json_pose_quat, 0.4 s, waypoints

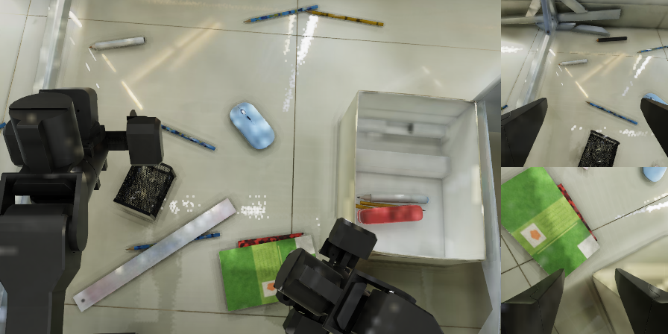R 145 -88 152, 36 8 -93, 84 -45 29, 46. L 348 232 291, 76 1 -65, 1 -100 -1, 86. Camera 109 53 883, 27 -5 -96, -2 -100 5
{"right": {"position": [0.145, -0.088, 0.152], "rotation": [0.063, 0.834, 0.519, 0.177], "gripper": 0.046}, "left": {"position": [0.348, 0.232, 0.291], "rotation": [0.005, -0.909, -0.002, -0.418], "gripper": 0.086}}

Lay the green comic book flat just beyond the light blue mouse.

{"right": {"position": [0.105, -0.062, 0.092], "rotation": [0.079, 0.640, 0.719, 0.259]}, "left": {"rotation": [0.005, -0.908, -0.001, -0.418]}}
